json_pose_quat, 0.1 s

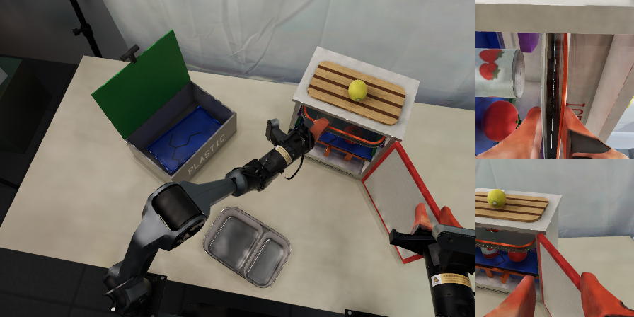R 219 -294 355, 95 -3 -30, -3 -100 2, 36. L 460 -102 217, 76 -65 0, 0 0 100, 14. Camera -19 33 970, 42 7 -90, 17 -99 0
{"right": {"position": [0.219, -0.294, 0.355], "rotation": [0.016, 0.807, -0.004, 0.591], "gripper": 0.036}, "left": {"position": [0.460, -0.102, 0.217], "rotation": [0.643, 0.642, 0.296, 0.295], "gripper": 0.014}}

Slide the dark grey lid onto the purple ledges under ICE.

{"left": {"position": [0.473, -0.106, 0.217], "rotation": [0.643, 0.642, 0.295, 0.294], "gripper": 0.000}}
